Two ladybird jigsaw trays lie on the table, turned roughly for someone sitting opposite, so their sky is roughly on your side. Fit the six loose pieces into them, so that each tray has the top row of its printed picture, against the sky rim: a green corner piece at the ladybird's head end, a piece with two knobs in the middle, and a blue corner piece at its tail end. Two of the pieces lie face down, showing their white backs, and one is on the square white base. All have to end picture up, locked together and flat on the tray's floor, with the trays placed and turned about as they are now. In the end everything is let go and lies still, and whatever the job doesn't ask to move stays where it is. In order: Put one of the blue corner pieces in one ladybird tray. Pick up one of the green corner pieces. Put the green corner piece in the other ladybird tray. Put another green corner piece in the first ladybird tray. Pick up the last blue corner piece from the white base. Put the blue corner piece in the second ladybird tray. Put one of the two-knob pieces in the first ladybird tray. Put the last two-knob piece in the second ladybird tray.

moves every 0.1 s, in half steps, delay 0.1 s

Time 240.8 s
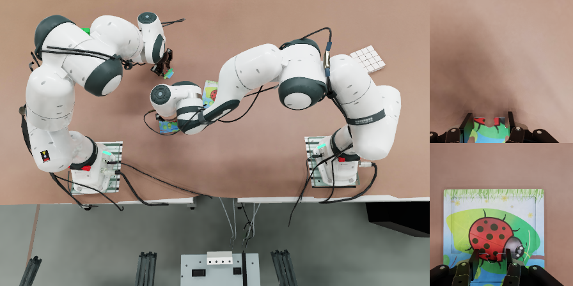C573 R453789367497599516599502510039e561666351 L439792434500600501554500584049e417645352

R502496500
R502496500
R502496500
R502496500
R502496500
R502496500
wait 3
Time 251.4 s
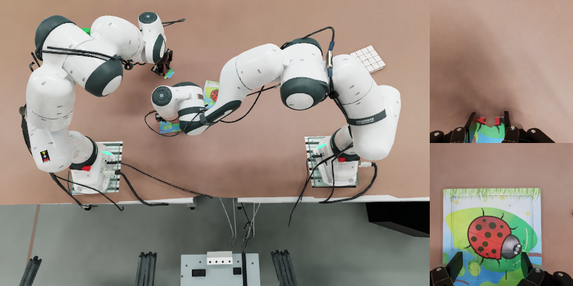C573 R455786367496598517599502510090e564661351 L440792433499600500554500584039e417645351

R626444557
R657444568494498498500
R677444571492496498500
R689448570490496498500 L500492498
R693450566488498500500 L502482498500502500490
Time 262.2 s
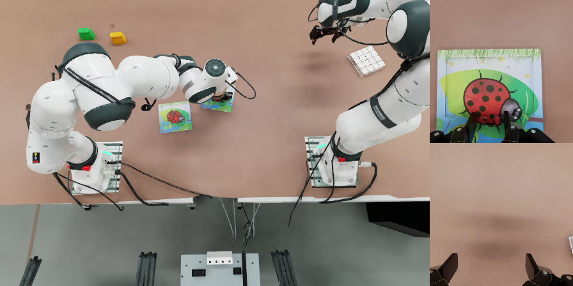C573 R624764450500600500600500510090e628625356 L504790394503599517598500481039e428649333

L496498498
L496498496
L496498496
L496498496
L494498496
L494496494
L494496494
L494496494
L494496494
L494496494
L494496494
L494496496
L494496496
L494496496
L496496498
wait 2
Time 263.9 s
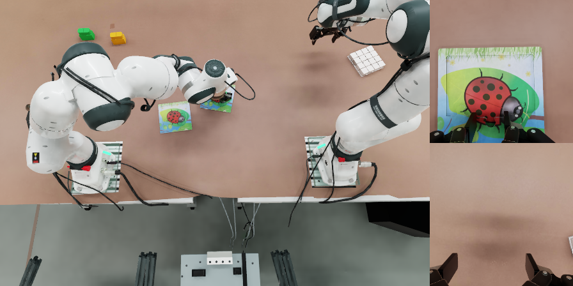C573 R624764450500600500599500510090e628625356 L503790392503599516598500481039e428648332

L502498504
L502498504
L500500504
L500500504
hold
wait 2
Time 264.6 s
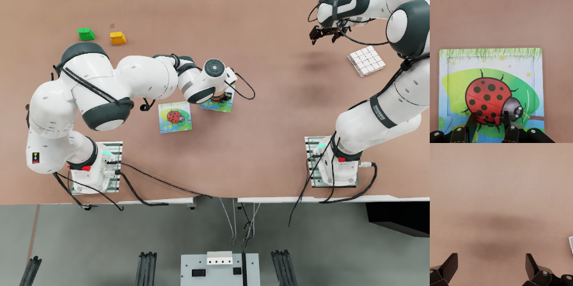C573 R624764450500600500599500510090e628625356 L503789392503599516598500481039e427648332

hold
hold
hold
L502502500
hold
L500504500
L500504500
hold
hold
L500504498
L500504498
L500504498
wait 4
L502502500500500500514
L502502500500500500510
L502502500500500500510
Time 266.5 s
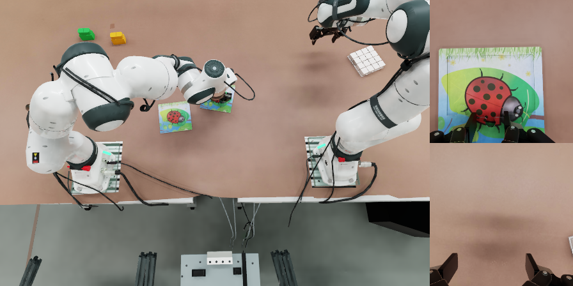C573 R624764450500600500599500510090e628625356 L503790392503599516598500481044e427648332

hold
hold
hold
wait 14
L498490502500498500540
L498480502500498500540
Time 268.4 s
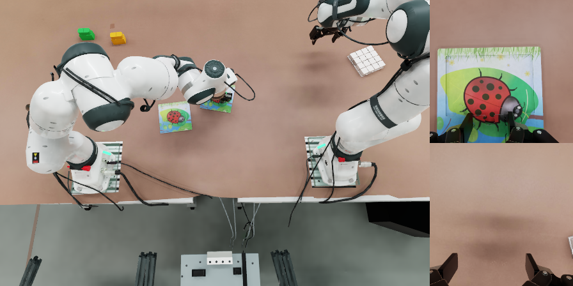C573 R624764450500600500599500510090e628625356 L503790392503599516598500481051e427648332

L498454500498500500539
L496430500494500502525
L492396498490500502511
L486370495486500503500
L482370495484500503500
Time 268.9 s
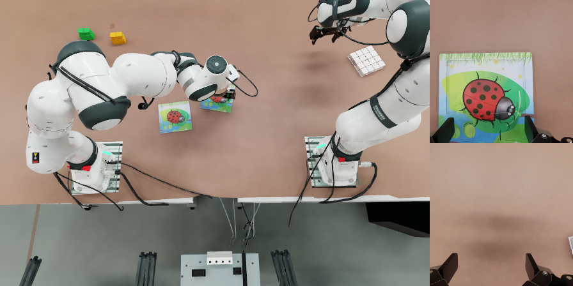C573 R624764450500600500599500510090e628625356 L505783393503599515598499481089e425646332

L478382493482500505500
L478410493482502505500
L480436493482504505500
L484464491484506503500
L488482490482506503500
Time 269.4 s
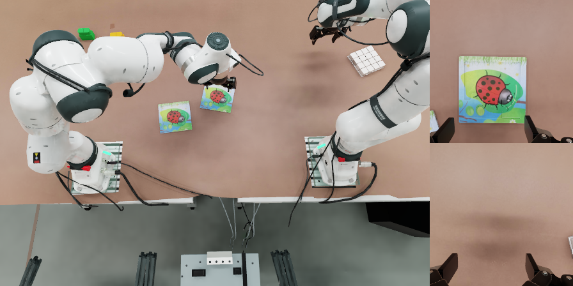C573 R624764450500600500599500510090e628625356 L504765394501600508599500484089e417638334

L493492484484506501500
L497496482484506499500
L501498482486506499500
L501500482488506498500
L503498484490506498500
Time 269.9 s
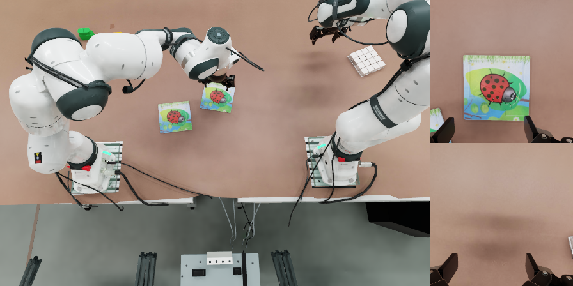C573 R624764450500600500599500510090e628625356 L502764394499600504599502484089e416638335

L503498484490506498500
L503498484490506498500
L503498486490506498500
L500498488492504498500
L500498494494504500500
L500498496
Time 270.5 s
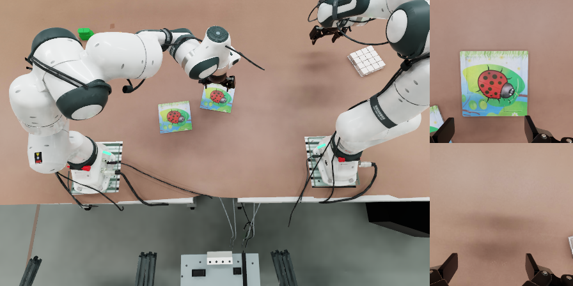C573 R624764450500600500599500510090e628625356 L503764392500600500598500482089e416638335

hold
hold
hold
hold
hold
